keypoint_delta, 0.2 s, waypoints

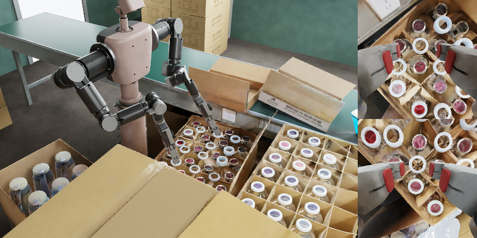R -28 1269 1486, 25 96 10, 35 1 -94, 72. L 211 1258 1746, 42 90 12, 30 -1 -96, 106. Camera 1319, 0 56 83, 100 0 0

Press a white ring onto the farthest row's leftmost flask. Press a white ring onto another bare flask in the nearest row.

R510503503502501496499501505 L521507494507498503511495504
